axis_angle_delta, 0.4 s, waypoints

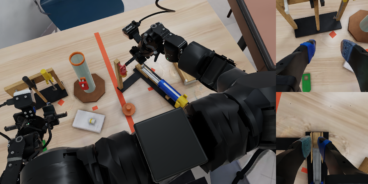R 399 -111 64, 32 14 -94, 37 -93 -1, 10. L 302 243 132, 77 -11 -63, -12 -99 2, 38. Camera -46 67 798, 39 -16 -91, -37 -93 0

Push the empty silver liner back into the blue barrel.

right position: -0.5 -0.3 -2.6; rotation: -0.94 0.20 0.28 0.4; gripper: 1.0
left position: 2.4 -1.8 2.2; rotation: -0.12 -0.98 -0.13 16.8; gripper: 3.9
